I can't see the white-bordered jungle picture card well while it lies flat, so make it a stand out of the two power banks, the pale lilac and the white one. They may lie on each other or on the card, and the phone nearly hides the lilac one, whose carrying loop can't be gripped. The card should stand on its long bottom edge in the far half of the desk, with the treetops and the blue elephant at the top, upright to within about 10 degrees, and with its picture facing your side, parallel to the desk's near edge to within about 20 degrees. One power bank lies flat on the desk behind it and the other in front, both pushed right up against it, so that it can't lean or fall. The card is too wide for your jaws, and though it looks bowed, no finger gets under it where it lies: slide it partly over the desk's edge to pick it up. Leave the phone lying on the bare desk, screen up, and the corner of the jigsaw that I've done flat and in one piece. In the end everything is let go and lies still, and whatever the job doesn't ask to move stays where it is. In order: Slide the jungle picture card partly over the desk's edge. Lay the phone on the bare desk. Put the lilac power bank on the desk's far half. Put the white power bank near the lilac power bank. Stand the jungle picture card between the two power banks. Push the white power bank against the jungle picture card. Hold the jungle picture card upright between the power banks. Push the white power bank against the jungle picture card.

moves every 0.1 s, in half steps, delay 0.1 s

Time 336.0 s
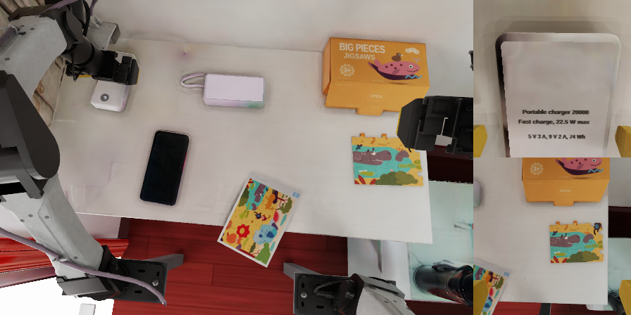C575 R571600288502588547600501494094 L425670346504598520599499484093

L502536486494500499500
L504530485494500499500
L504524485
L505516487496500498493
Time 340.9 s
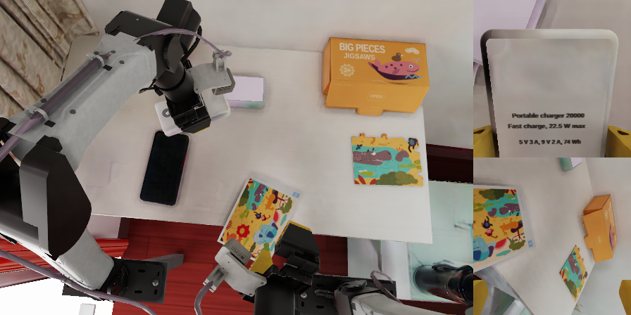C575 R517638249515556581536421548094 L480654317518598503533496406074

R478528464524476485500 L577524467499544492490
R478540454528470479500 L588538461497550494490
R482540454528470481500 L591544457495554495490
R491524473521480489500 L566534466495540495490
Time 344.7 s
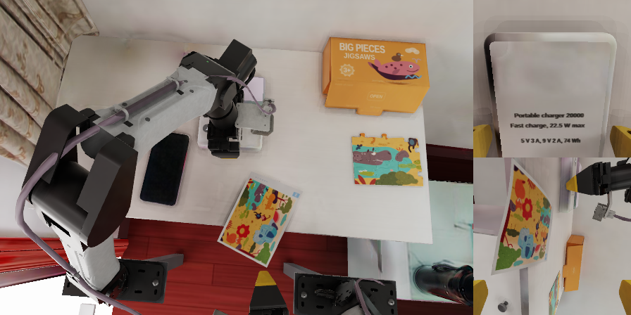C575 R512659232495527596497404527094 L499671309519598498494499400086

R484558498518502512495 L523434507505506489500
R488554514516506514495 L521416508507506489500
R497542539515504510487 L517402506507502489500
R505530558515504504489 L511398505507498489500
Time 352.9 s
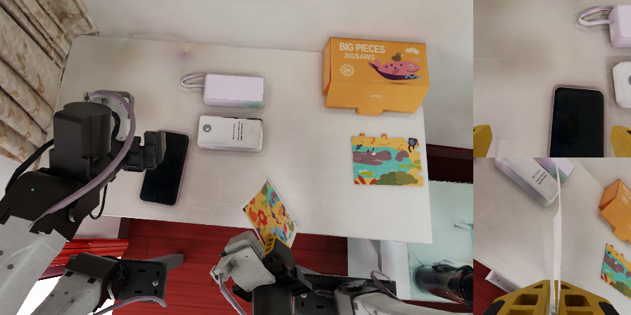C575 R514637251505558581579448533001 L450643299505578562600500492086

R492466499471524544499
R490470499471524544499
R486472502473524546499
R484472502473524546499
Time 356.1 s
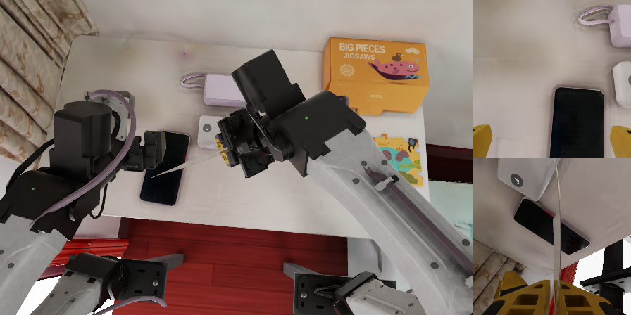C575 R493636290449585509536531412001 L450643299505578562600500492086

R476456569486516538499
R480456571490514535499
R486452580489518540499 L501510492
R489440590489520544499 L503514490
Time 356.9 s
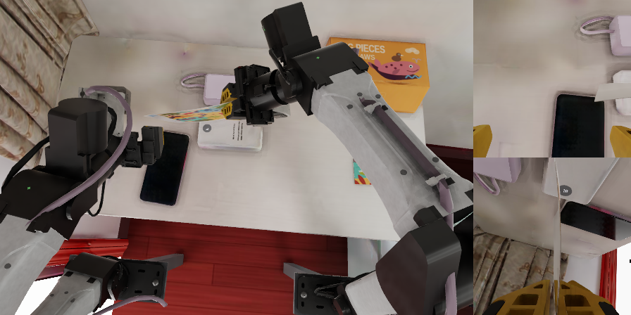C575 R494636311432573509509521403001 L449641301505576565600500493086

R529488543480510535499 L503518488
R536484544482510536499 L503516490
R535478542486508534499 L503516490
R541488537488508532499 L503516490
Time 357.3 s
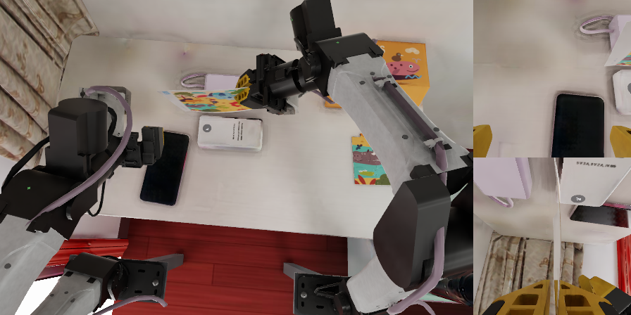C575 R501640318425565507497508400001 L449641301505576564600499493086

R540494531488506532499 L503516490
R533500524491504529499 L503516490
R522504517497502525499 L503516490
R503492510502498520499 L501512492
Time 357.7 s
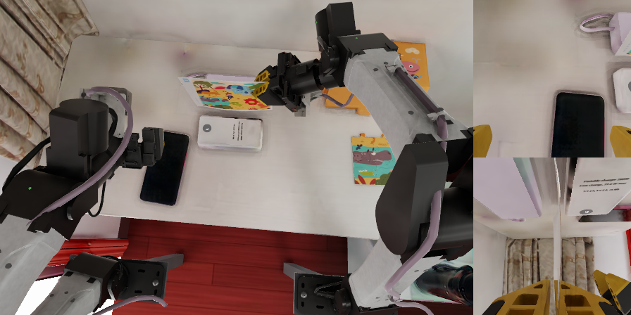C575 R508645322420559507490498401001 L449642300505577564600500493086

R496490500504496516499 L502506496
R496490498502496514499 L510510497
R498490498501496512499 L520516496498502500500
R498486498501496512499 L540526495
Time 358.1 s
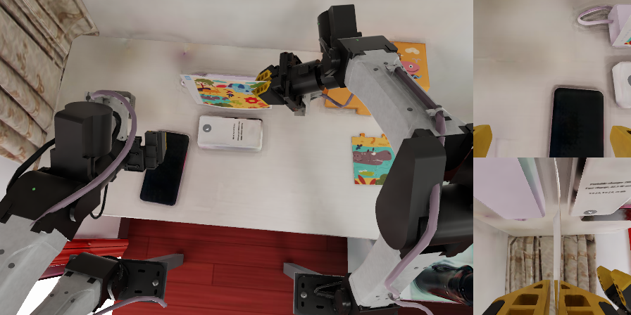C575 R509646323418557507490498401001 L451644299506578562600500490086

R498486498503496512499 L552528498
R498484498503496512499 L558534495500490502500
R498484498503496512499 L556536495502486502500
R498484500503496512499 L538528499504482502500
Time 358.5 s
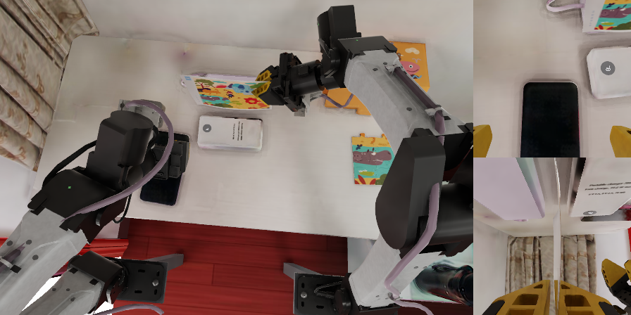C575 R508646323418557507490498401001 L462649297510580560599500483086

R498484500503496512499 L536528498504482500500
R498484500503496512499 L544528497506482499500
R498484500503496512499 L540526497506484499500
R498484500503496512499 L542524497508482499500
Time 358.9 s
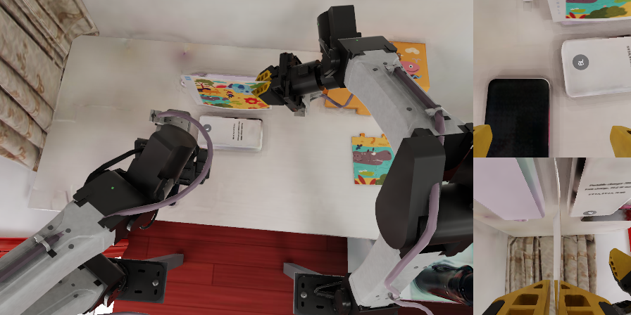C575 R508646323418557507490498401001 L473655295510580560599501483086

R500486500503496510499 L550522500510482499500
R500490502503498508499 L546518500510484499500
R500492502 L545514503510484497500
R500494502 L545506509513484494500
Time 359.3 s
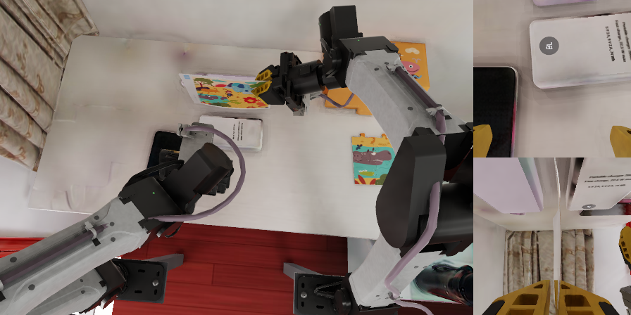C575 R508645323416554506492498400001 L481662291507580559599503484086

R500496502 L547502508513486494500
R502496502 L542496513513486492500
R502496502 L534492518513486492500
R502496502 L530492518511486493500
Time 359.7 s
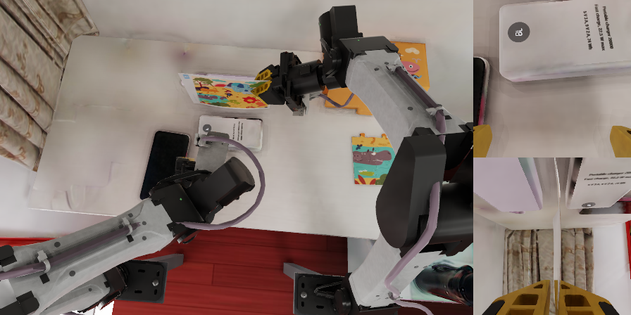C575 R508645323416553506492498400001 L488666289506579561599503486086

R502496502 L526494519511488493500
R502496502 L524492519511490493500
L522490519511490495500
L522490517509492495500
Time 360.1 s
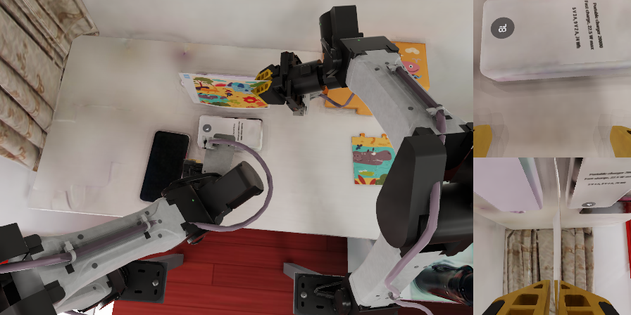C575 R508645323415553506492498400001 L491669289506579561599503487086

L524490519511492495500
L522490519511492495500
L516486518509492495500
L512482519509492495500
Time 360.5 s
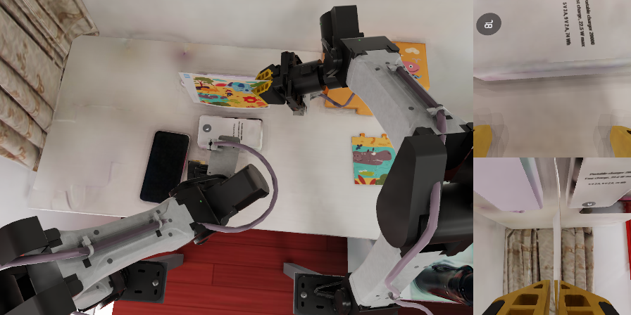C575 R508645323415553506492498400001 L493670289506578562599503487086

L512480519509492495500
L512480519509492495500
L510482519509492495500
L510484517509492495500
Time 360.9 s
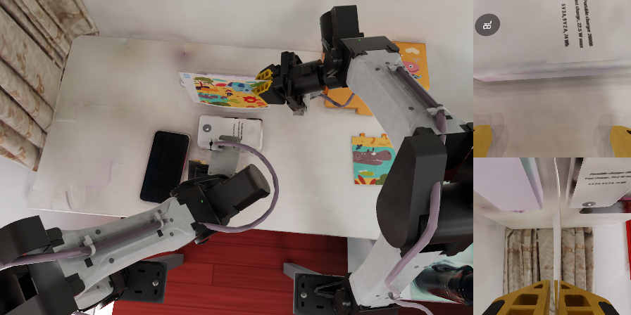C575 R508645323415553506492498400001 L493670289506578562599502488086

L508484517509492495500
L508484517508492497500
L508484517508494497500
L508484517508494497500
L508484517508494497500
L508484517508494497500
L508484517508492497500
L508484517508494497500
L508484517508494497500
L508484515508494497500
L511494523508494497500
L514500529508494497500
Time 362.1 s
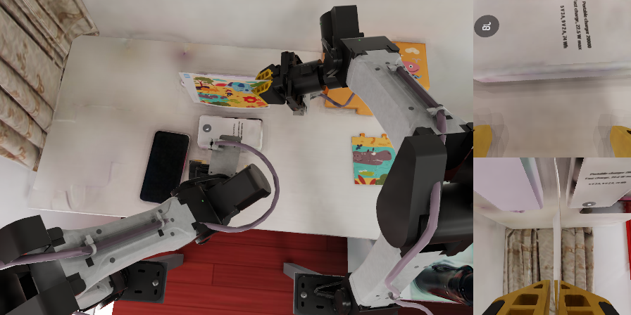C575 R508645323415553506492498400001 L494670290506578562599502488086

L516504530508494497500
L516500528508494497500
L512494533508494497500
L508492535508494497500
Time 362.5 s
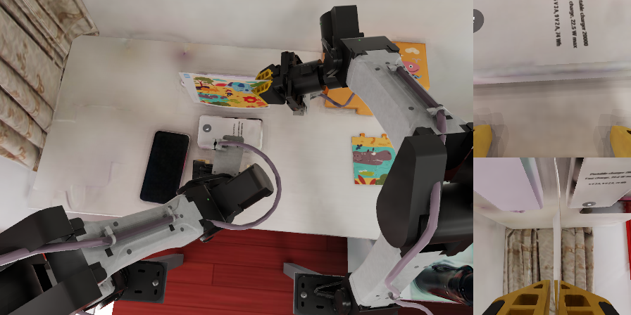C575 R508645323415553506492498400001 L495673291506578562599502488086

L507492537508494497500
L506492534508496497500
L504488530506496497500
L503488528506496497500
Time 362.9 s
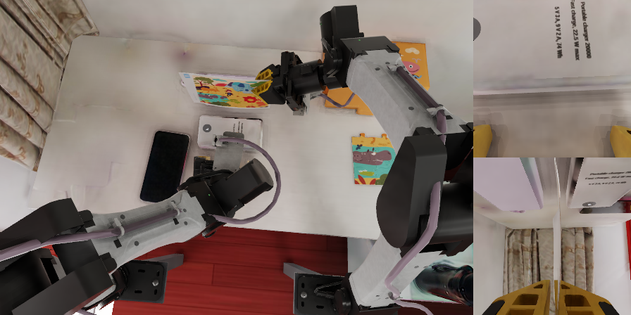C575 R508645323415553506492498400001 L495674293506577563599502489086

L503488526506496497500
L507488521506496497500
L506488519506496497500
L506488519506496497500
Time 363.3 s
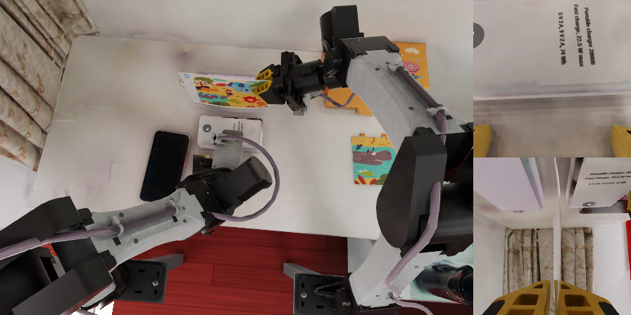C575 R508645323415553506492498400001 L495674294505577564599502489086

L506488519506496497500
L506488519506496497500
L506488519506496497500
L506488519506496497500
L504490518504496498500
L501492512
L499496506
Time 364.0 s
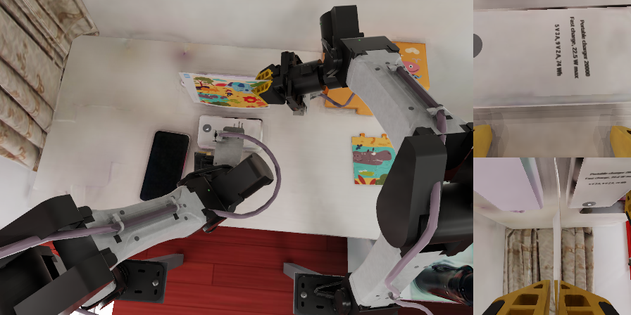C575 R508645323415553506492498400001 L496673296506576565600501490086

L498498504
L498498504
L498498504
L498498504
L498498504
L498498504
L498498502
L500498502
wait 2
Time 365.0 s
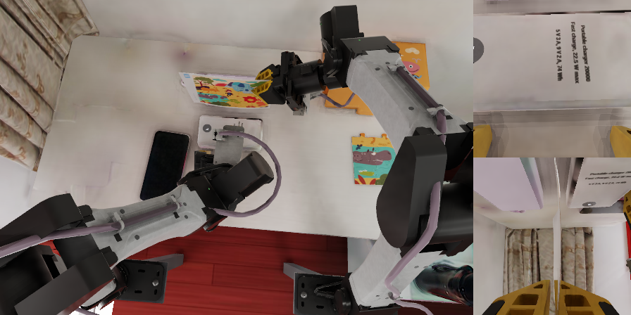C575 R508645323415553506492498400001 L496672296506576565600501491086

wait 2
R498504504 L498498500502498502500
R499508508502500500499
R499522510
R499536508
R501550508
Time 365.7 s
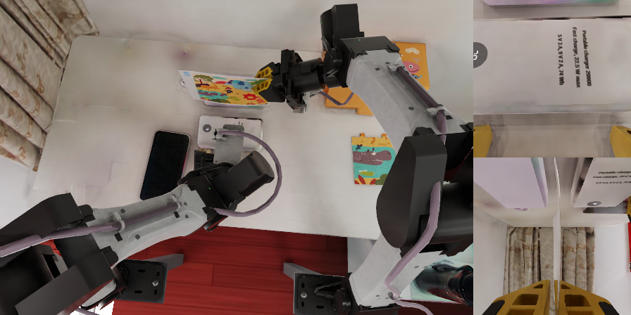C575 R508644325415552508492502400001 L496672297505575566600501492086

R502564504492500499499
R502562514492500499499 L500502498
R501550524496500498499 L502502500
R501544522 L505502507498500498500
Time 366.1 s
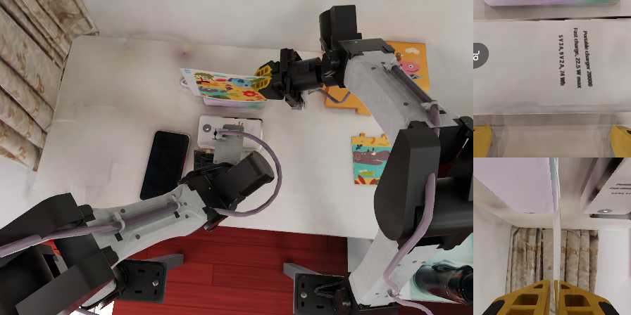C575 R508648327415552509491504400001 L495672297504575566600502492086

R501538522 L506504513496502497500
R502540514496500498514 L507502521
R503542508494500497506 L505504528
R504542503492500497512 L510502531498504496500
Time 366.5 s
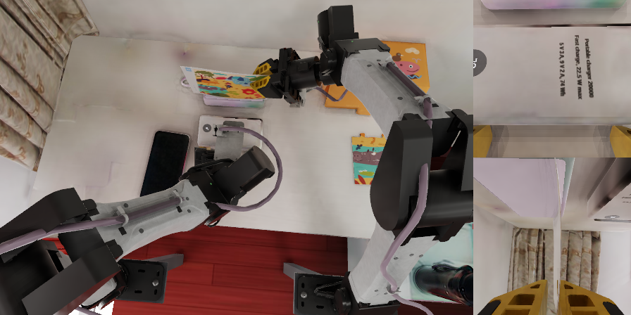C575 R508650329415551510492505400007 L496672299504575566600501493086

R504538500490500497508 L510500535
R504538498490500497519 L508500535
R504538498490500497514 L508498531
R502538498490500497507 L507498523500506498500
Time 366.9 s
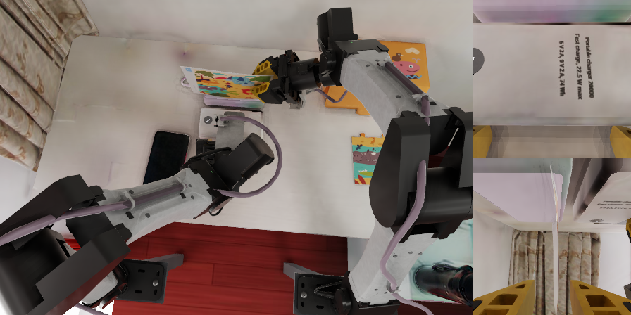C575 R508651329415551509492504400027 L496673304504576565600500493086

R503540496488500497506 L509498521500506498500
R503540494488500497506 L509500521
R503540494490500497500 L507498523
R501538494490500497500 L506498519
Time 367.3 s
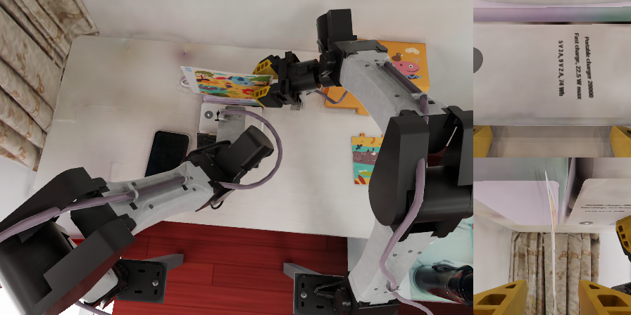C575 R508652329415551509492503400035 L497673307504576565600501493086

R501538494490500497500 L506498517
R501538494490500497500 L506498517
R501538494490500497500 L506496515
R501538494490500497500 L506494513
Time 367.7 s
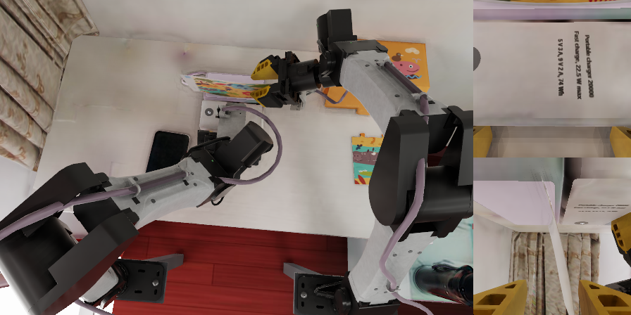C575 R508652329415552508492502400035 L497673309505576565600501492086

R501532494492500497500 L505494511
R502518496494500497500 L505494511
R502518496494500497500 L505494511
R502518498494500497500 L505494509
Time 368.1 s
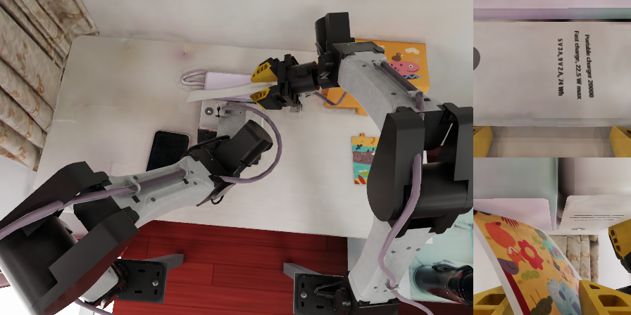C575 R508654329415552507492501400036 L497673309505576564600501491086

R502516498496502497500 L505494507
R502516498494502497500 L505494505
R502516496492502497500 L505494505
R502516496494502497500 L504496503
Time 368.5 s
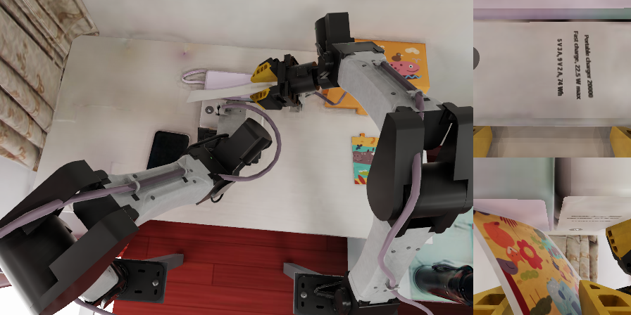C575 R508654329415552507493502400036 L497673310506576564600500491086

R502516498494502497500 L504496503
R502516496492502497500 L504496503
R502516496492502497500 L504496503
R502516496494502497500 L504496503
R502516498494502497500 L504496503
R502516496492502497500 L502496504
R502516496494502497500 L502496502
R502516496494502497500 L502496502
R502516496492502497500 L502496502
R502516496492502497500 L502496502
R502516496494502497500 L502496502
R502516498494502497500 L502496502
R502516496492502497500 L502496502
R502516496492502497500
R502516498494502497500
R502516498494502497500
R502516496500500496500
R502514498508498497500
R502512498522494495494
R502508496534490494494
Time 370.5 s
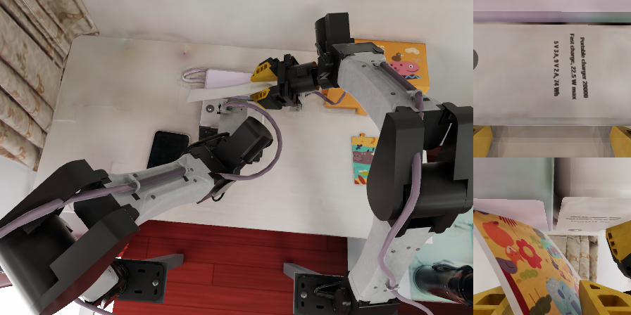C575 R508655329414551508494506400035 L498673310507576565600499490086

R503502492539490491492 L496502497
R503498490541490491494 L496502497
R503494492543490491493 L496502497
R501488492545488491495 L496502497
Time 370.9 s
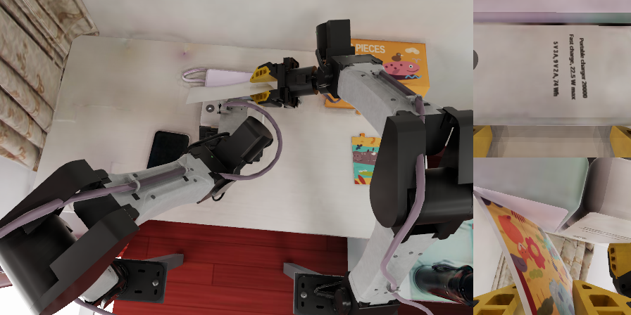C575 R508656330414549514499527404026 L498673311507576565600499490086

R501484494547488490493 L496502497
R500480496549488492495 L496502497
R500476496543488493495 L496502497
R499476494537490493500 L496502497
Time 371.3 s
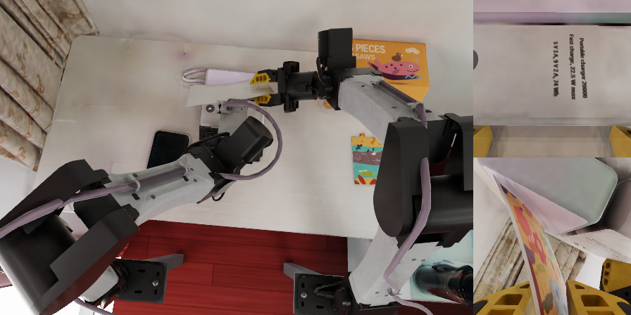C575 R509656330414547520506548412018 L498673311507576565600499490086

R498474496528494495488 L496502497
R498476496518496496489 L496502498
R499484492506498497492 L498502498
R499504490 L498502496
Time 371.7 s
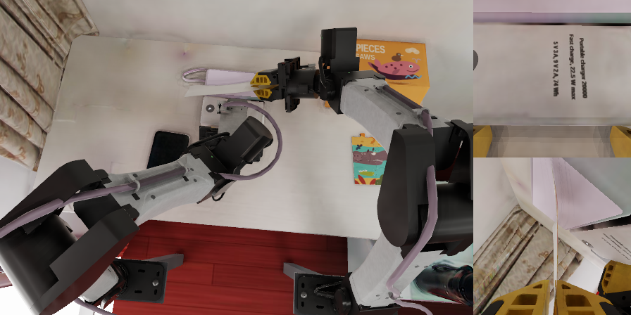C575 R508653330414545524510561421002 L498673311507576565600499490086

R499504490 L496502497
R499504490 L496502498
R499504490496502497500 L496502497
R499504490494502497499 L496502497
R499504490494502497499 L496502498
R499504490494502499499 L496502497
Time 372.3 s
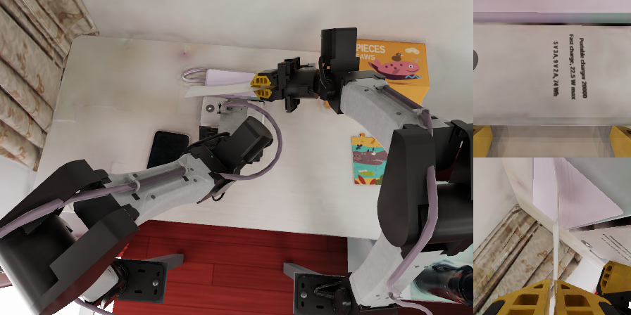C575 R508653330414545524511562422001 L498673311507576565600499490086

R499502492494502499499 L496502497
R499504490494502499499 L496502497
R499504490494504499499 L496502498
R499504490494504499499 L496502498
R499504490494502499499 L498502496
R499504490494502497499 L496502498
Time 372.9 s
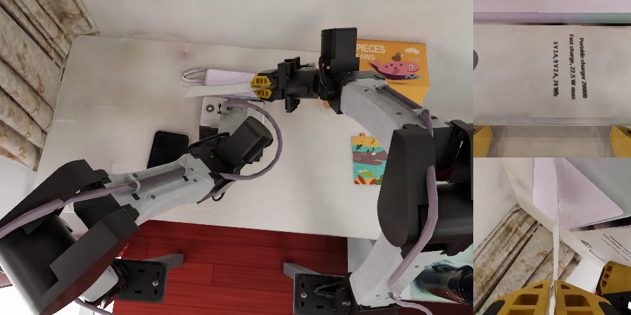C575 R508653330414545524511562422001 L498673311507576565600499490086

R499504490494502497499 L496502498
R499504490494502497499 L496502498
R499502492494504499499 L498502496
R499502492494504499499 L496502497
R496474498500504498499 L490498483
R493446507508504497499 L482496470500498504500
